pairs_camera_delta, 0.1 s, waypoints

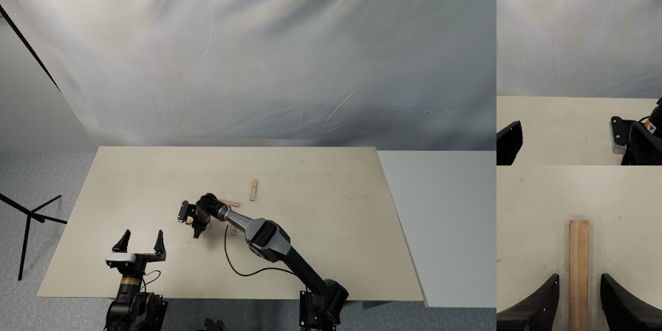R -205 241 1084, -28 50 82, 18 -81 55, 41. L -333 220 830, 3 -82 58, 100 1 -3, 100. Camera 1043, -1 -56 -83

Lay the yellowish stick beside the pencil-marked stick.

R: position x=-5 y=+3 z=-1 rotation rx=+0.4 ry=-0.9 rz=+0.4 grip=+1
